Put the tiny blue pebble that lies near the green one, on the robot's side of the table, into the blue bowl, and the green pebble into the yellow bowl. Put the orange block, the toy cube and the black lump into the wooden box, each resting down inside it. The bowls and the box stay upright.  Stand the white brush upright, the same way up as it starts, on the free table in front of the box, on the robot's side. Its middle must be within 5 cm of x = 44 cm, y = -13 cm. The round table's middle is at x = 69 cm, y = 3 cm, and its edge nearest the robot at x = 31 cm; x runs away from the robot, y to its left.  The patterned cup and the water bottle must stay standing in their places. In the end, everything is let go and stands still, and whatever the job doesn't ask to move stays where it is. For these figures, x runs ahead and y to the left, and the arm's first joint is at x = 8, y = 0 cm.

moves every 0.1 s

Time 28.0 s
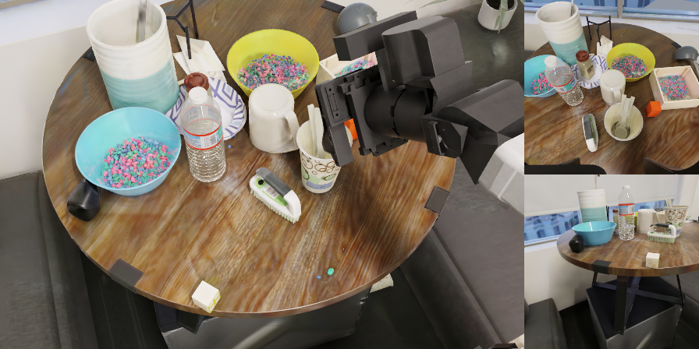C555 R527641365462565566588502548075

R492505493
R483510486500501499500
R468522470497496496494
R460536457493492493494
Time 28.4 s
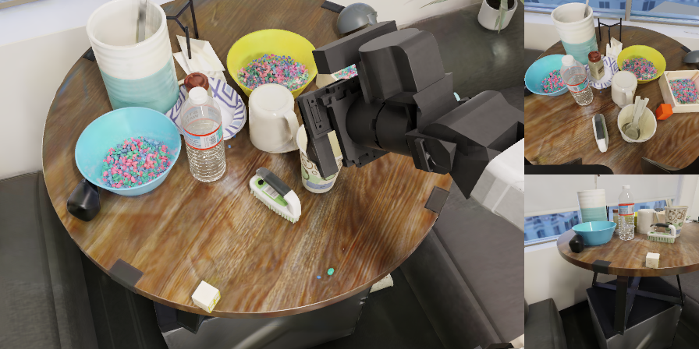C555 R519642359458564564584501554068

R456546451490488490489
R455549451488486489492
R453551453488484488486
R451553453487483487500
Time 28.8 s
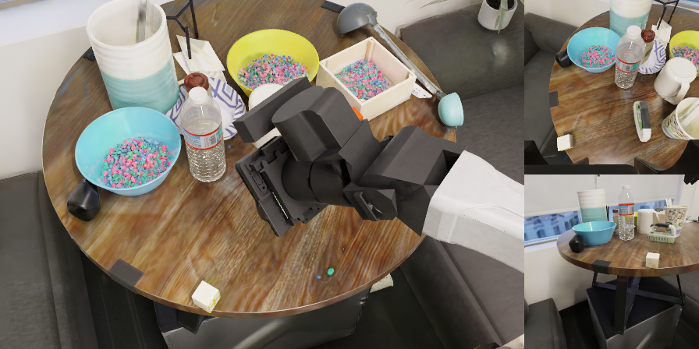C555 R501652343452573549571500570048

R450554455488482487495
R448552457490482489505
R452546468492486493500
R456542477495489496500
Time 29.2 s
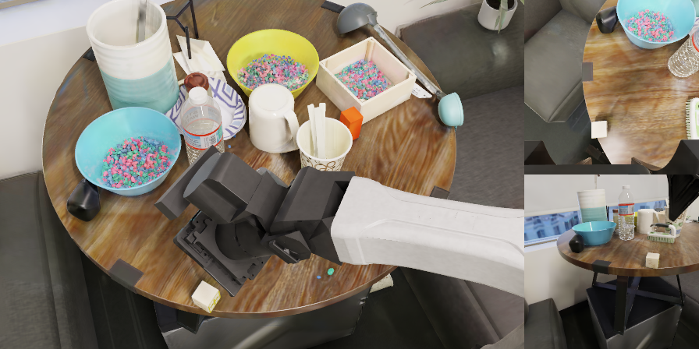C555 R485669329454583531555500583047

R470537491497494498500
R481534499498498499500
R492529501498500498500
R499528499498500496500
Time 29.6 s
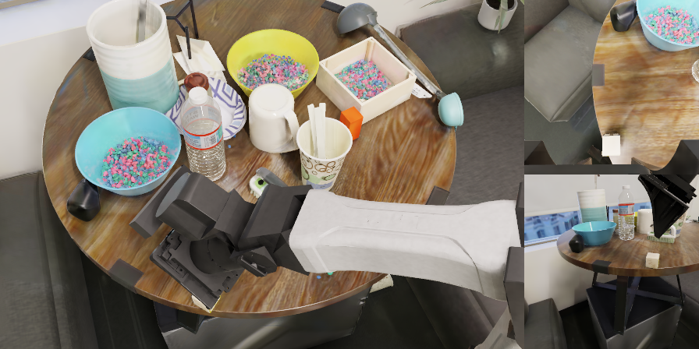C555 R478676329453583529553500585047

R504526497497500495500
R507524496497500494500
R508520496497500495500
R508519496497500495500
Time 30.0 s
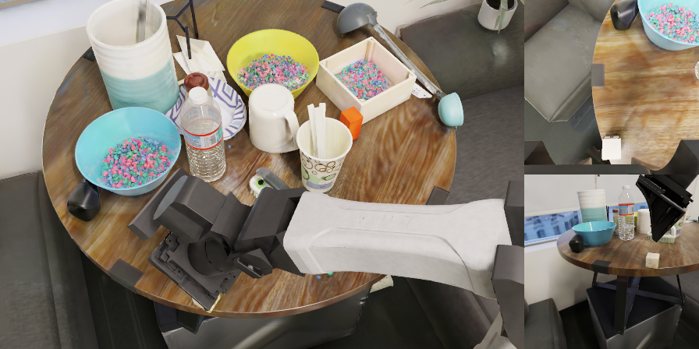C555 R478677329453584529553500585047

R508519496497500495500
R508519495497500495500
R507516496498500495500
R505510497498500497500
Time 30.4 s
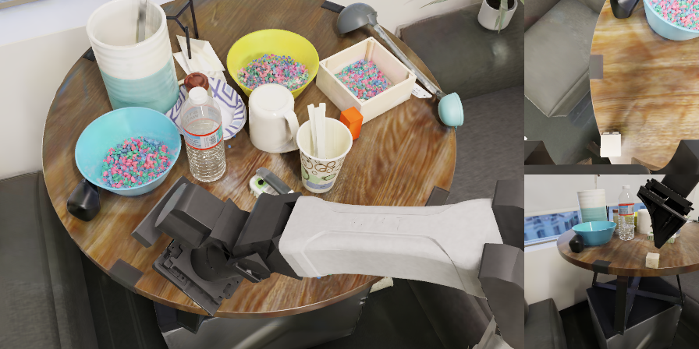C555 R480682328457586527553500585047

R502503499
hold
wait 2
R498506500500499500500
R496512501500497500500
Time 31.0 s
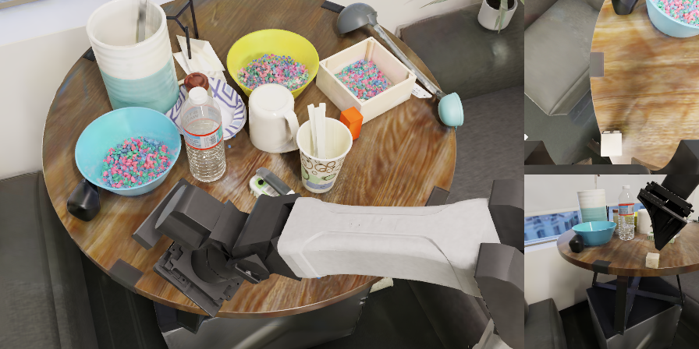C555 R480683328457586526552500585047

R494518503
R492520504
R492517504
R491512505502498501500
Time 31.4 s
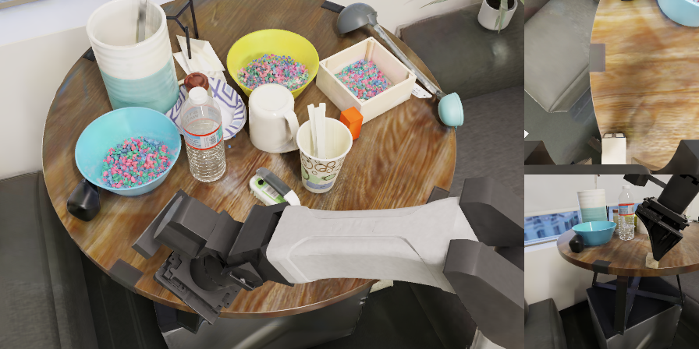C555 R479689328458587524552501586047

R491508505502498502500
R491507506502498502500
R493507505502498502500
R494508505502498501500
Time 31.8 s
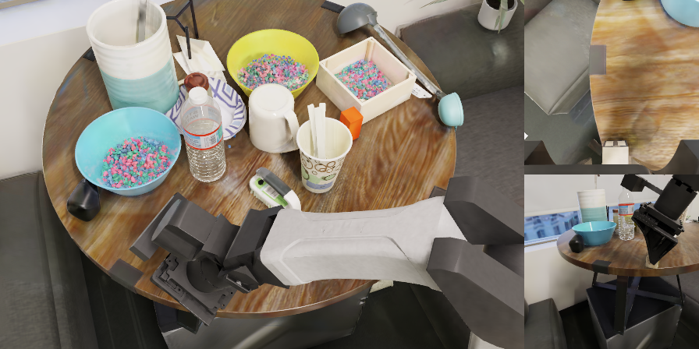C555 R477692328457587525552501586047

R495509505
R496506505
R497503504
R497500504
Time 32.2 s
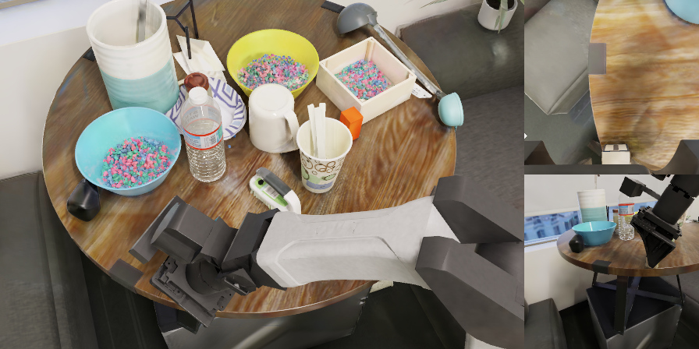C555 R477694328457587525551501586047

R497500504
R498500504
R498500504
R499500503
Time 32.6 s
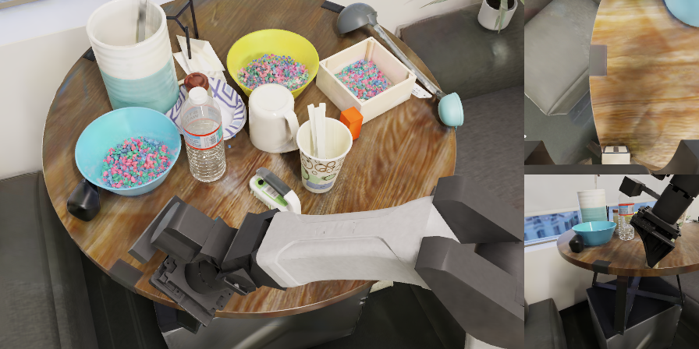C555 R476694329457587525551501586047

R499500503
R499500502
R500500501500500500460
R499499501500500500460
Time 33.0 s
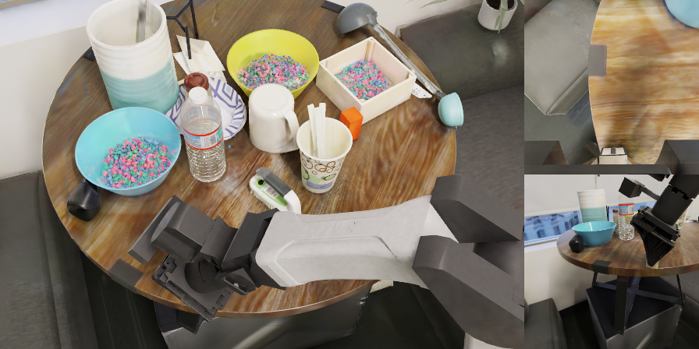C555 R476694329456587525550500587030

R499499500500500501467
R499499500500500500475
R499499501500500500475
R500499500500501500475
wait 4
R508490497499500496490
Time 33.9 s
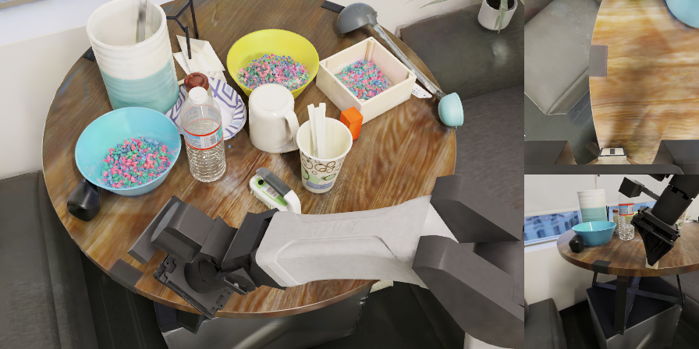C555 R476694329456587524550500587026

R517480494497500492490
R522460503497501494490
R524443513499502498490
R535437527500504501490
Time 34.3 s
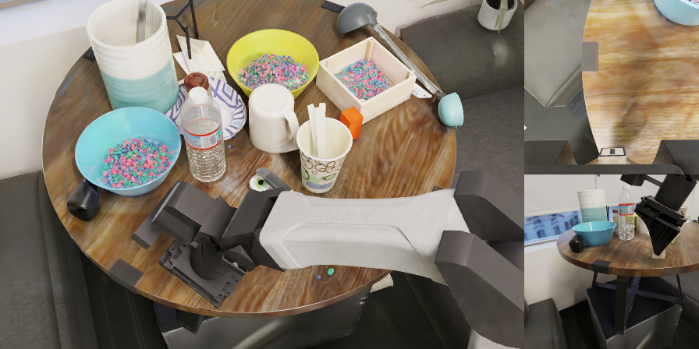C555 R481685332462589524552500585026

R543440535501506502490
R552451539500506501490
R555462538499506499490
R555466538498505498490
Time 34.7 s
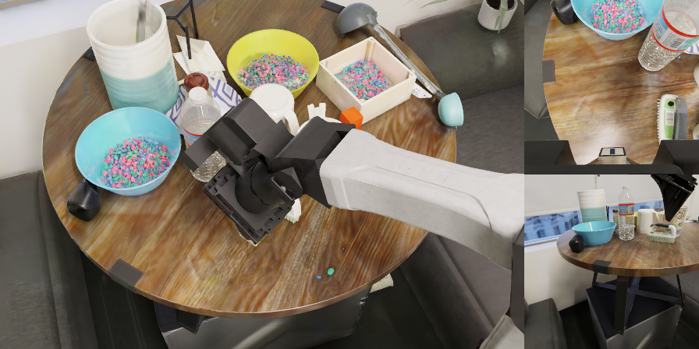C555 R497671348463588530563500578026

R553466538499505499490
R550465540500505501490
R549466542501505501490
R547472542501505501490
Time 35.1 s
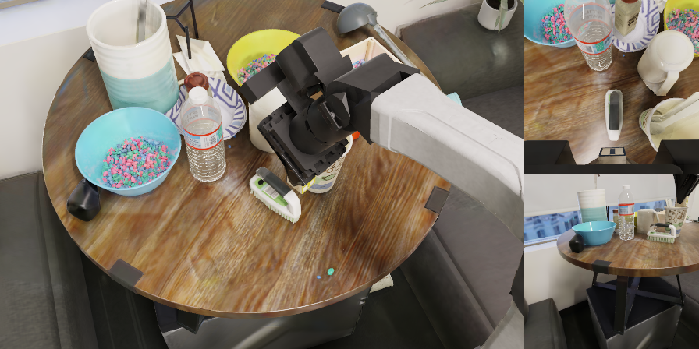C555 R514661366467588535573500569026

R544479542500504500490
R542491545498505499490
R542499547496506499490
R538502550496507499490
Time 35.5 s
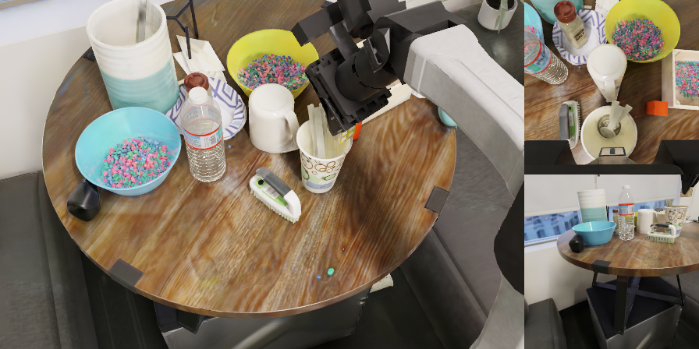C555 R529657384471587539580500559026

R534502551497507499490
R526505553498507500490
R521508553498507500490
R516514551498507500490
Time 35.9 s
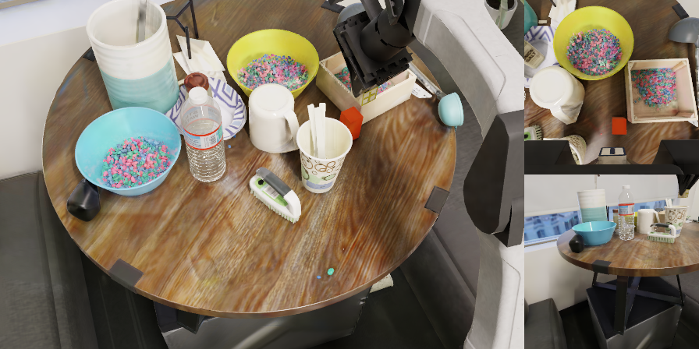C555 R539660405476587542587499550026

R513519550498508500490
R511527551500508501490
R511532555502510502490
R510537546502509502490
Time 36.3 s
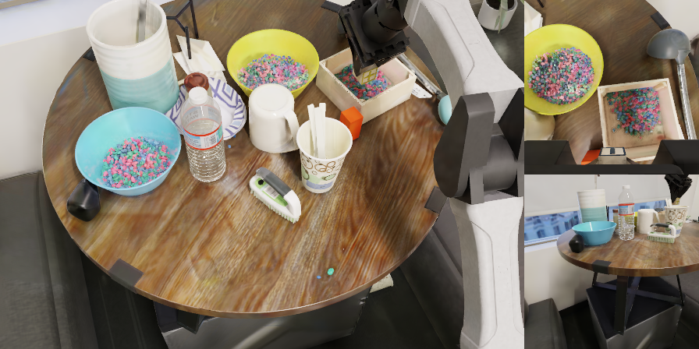C555 R543669424478586546590500543026

R509538537502508502490
R507535524502506501490
R504530521503504501490
R502527515503502501490
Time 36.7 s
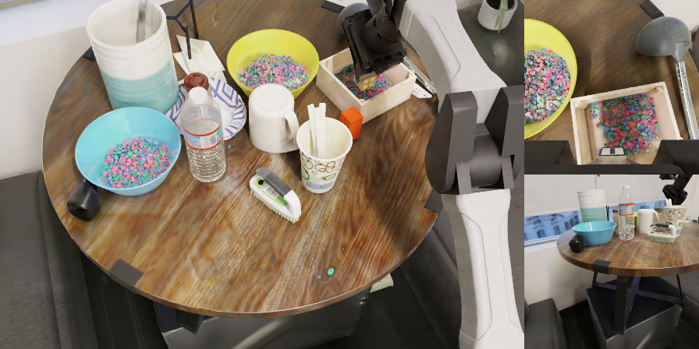C555 R545681431480586547592500538026

R502530509
R503532502498501500490
R503526499497501500490
R502511503
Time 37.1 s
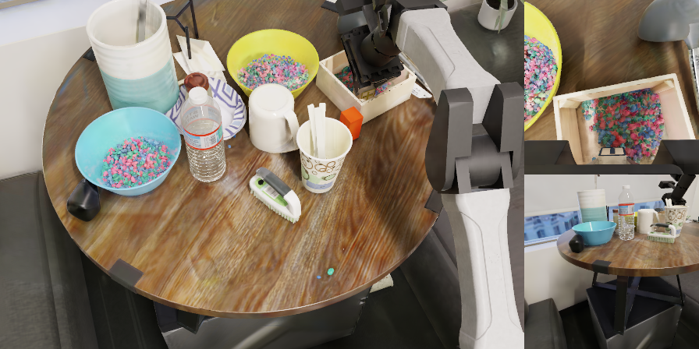C555 R546689431481587545593501538026

R501506503
R501506501
R500506500
R500506499
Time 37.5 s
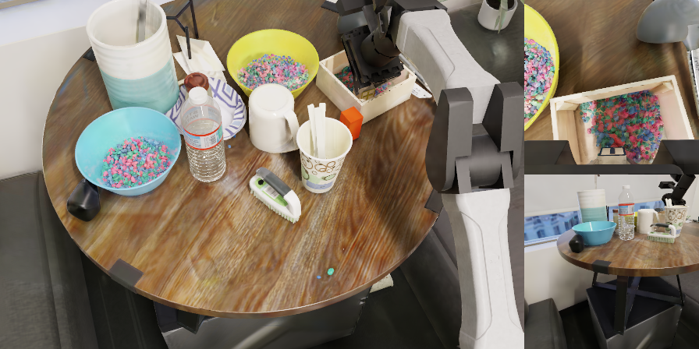C555 R546690432481587545593501538026

R500503499
R500503499
R500502499
hold
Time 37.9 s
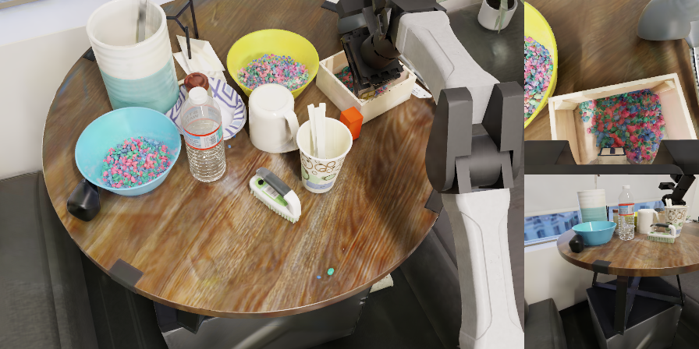C555 R546691432481587545593501537026

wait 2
R500500500500501500515
R500499500500500500515
R500500500500500500515
hold
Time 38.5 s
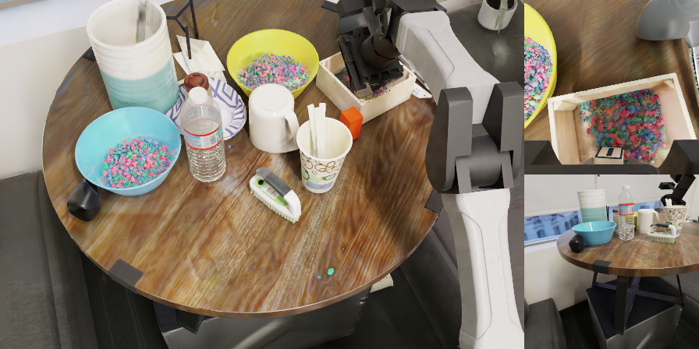C555 R546691432481587545593501537041

hold
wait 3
R500495496498500500500
R501491492496500499500
R501486492496500499500
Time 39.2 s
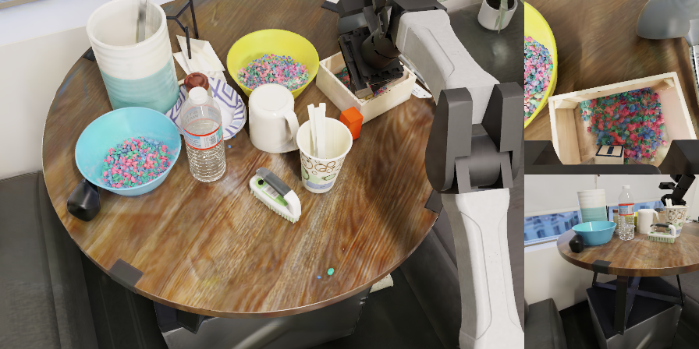C555 R546690431481588544593502537040

R501482494
R500481494
R500483494
R501487491
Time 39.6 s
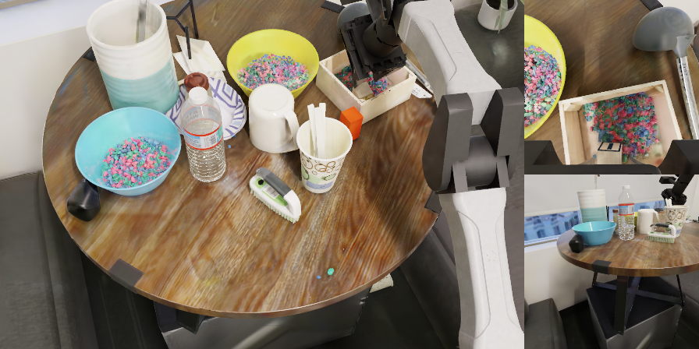C555 R546684432481587545593501537040

R501490490497500500500
R501490489
R500485492499500500500
R498473501505500501500
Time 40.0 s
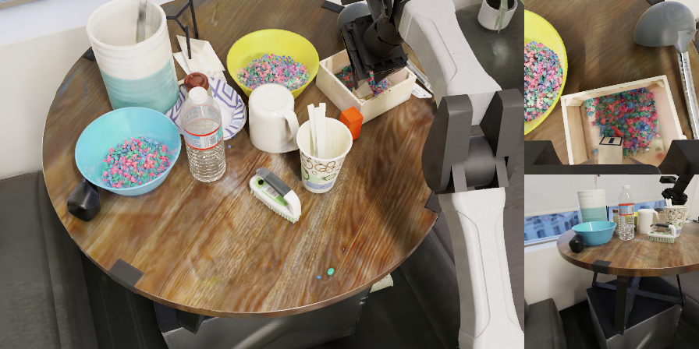C555 R547684430481589542593502537040

R496461511510499502500
R496455505511499502500
R496452497510499502500
R496461482506498501500
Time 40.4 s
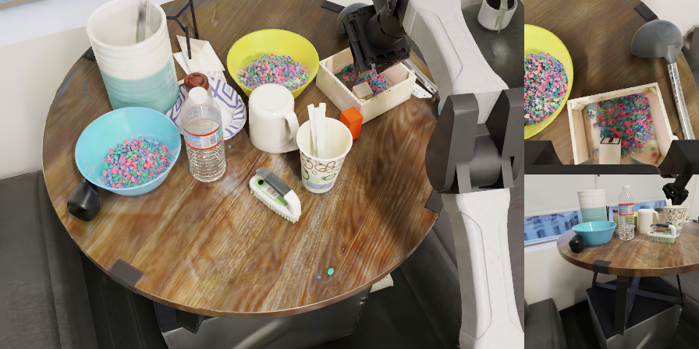C555 R547678430481587546593501537040

R494459477506498502500
R492455472509498502500
R491452470510498503500
R485452462511497503500
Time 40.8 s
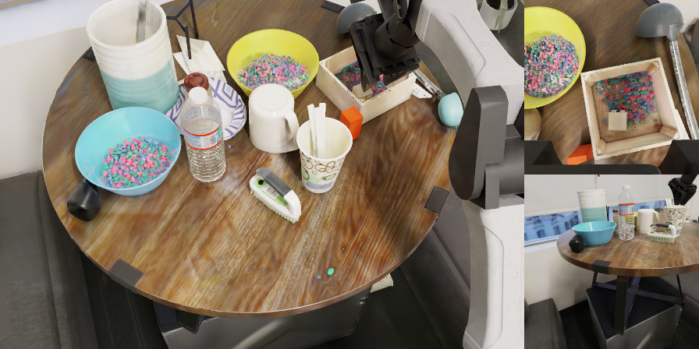C555 R547673418481587545593501537040

R480452458511497503500
R472457448510497503500
R466460443509497503500
R459464443510498503500
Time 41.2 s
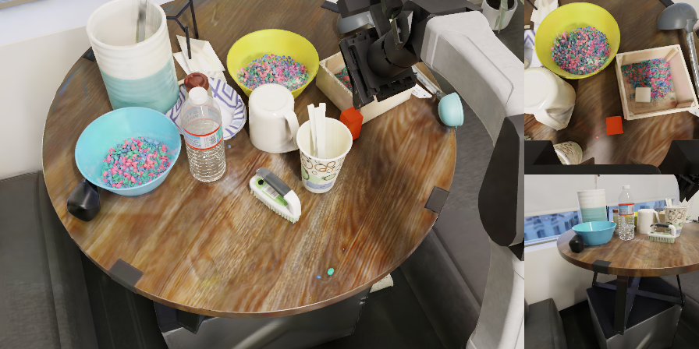C555 R539664399477585547591501541040

R454468446510499503500
R448473451510499503500
R445478455510500504500
R439485462510499506500
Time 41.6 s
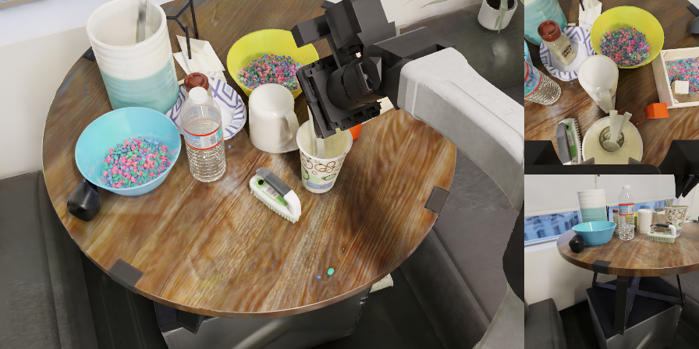C555 R521660382473582551588500547040

R435490467511498507500
R449504479510498507500
R463517487507498506500
R484521495505500504500
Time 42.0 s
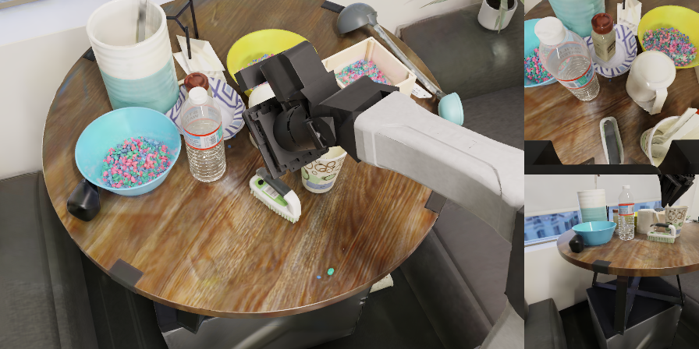C555 R505667371467579551585501553040

R496518502504502503500
R499513502503502502500
R500511500502501501500
R500506500
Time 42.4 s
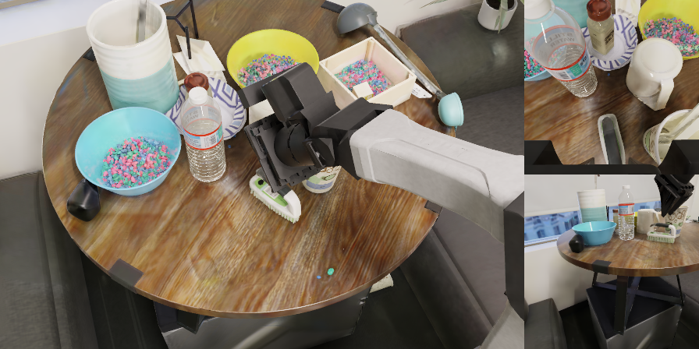C555 R505673371468579552585500552040

hold
R499498501
R498497501
R499498500
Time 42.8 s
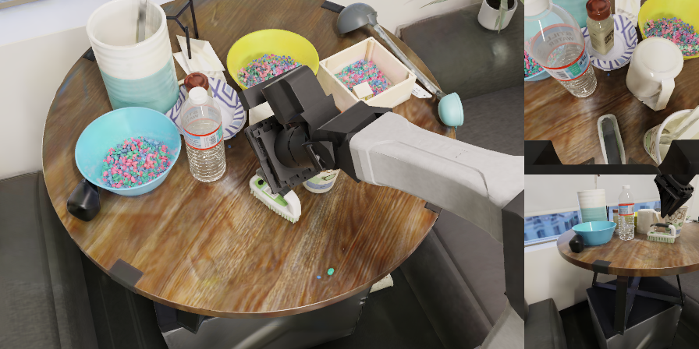C555 R505674371468579553585500552040

R500498500
hold
R500498499
R500497499
R500497500
R500497500
R500497500
R500497499
R500498500
R500498499
R500498500
R500498500
R500498500
hold
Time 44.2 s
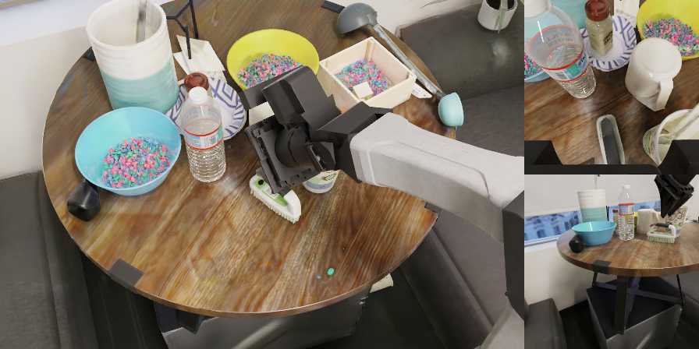C555 R505674371468578553586500551040

hold
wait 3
R501506501
R503512503
R502517503
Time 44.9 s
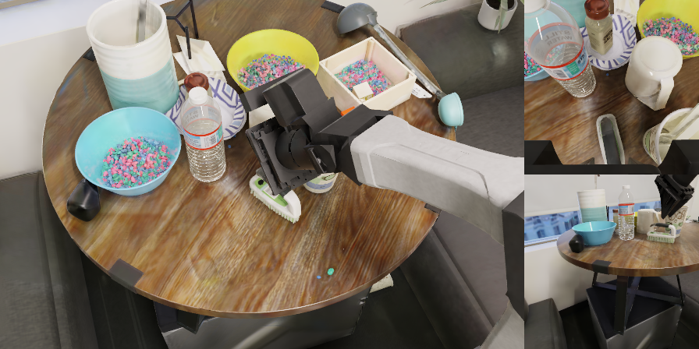C555 R506675371468578553586500551040

R500518503
R499516504
R498515505
R499516504
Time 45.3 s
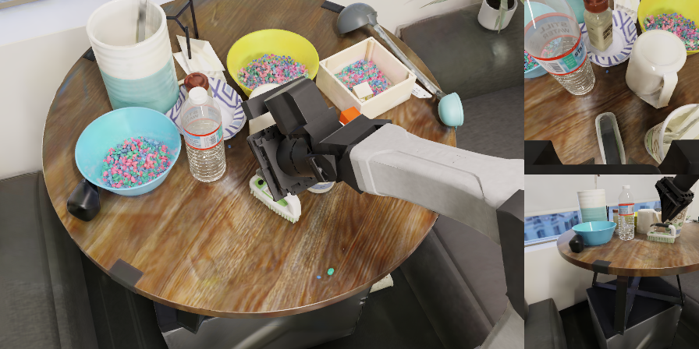C555 R506678371467578554586500551040

R499517504
R499518503
R499518503
R500519502
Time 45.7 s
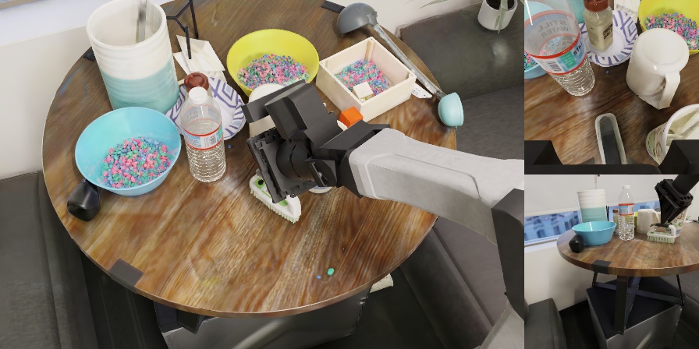C555 R506680371467577555586501551040

R500517502
R500515502498500498500
R500513502
R500512502
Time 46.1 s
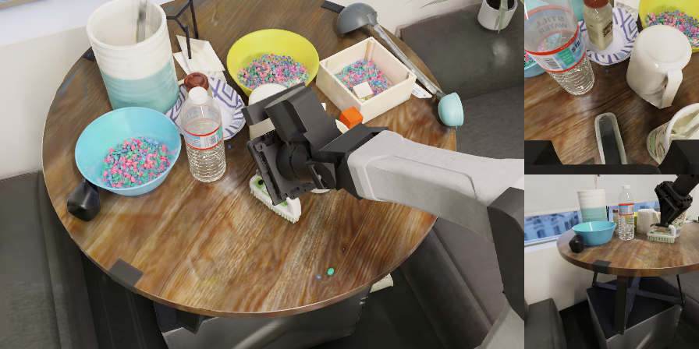C555 R506681371467577555586500551040

R500512502
R500512502
R501510501
R501505501
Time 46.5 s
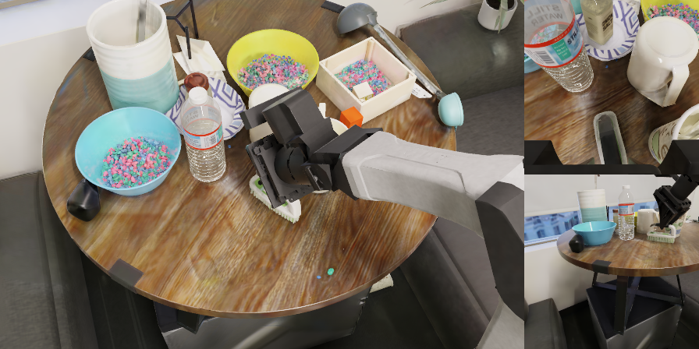C555 R506684371468578553586500551040

hold
hold
R500500501500500500460
R500500500500499500460
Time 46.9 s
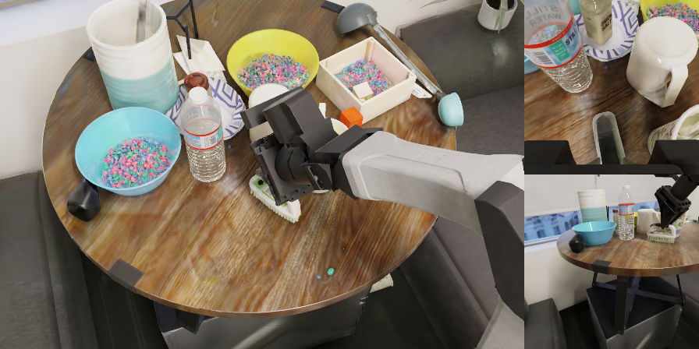C555 R506684371468578553586500551022

R500500500500499500474
R500500500500499500484
R500500500500499500484
R499500500500499500484
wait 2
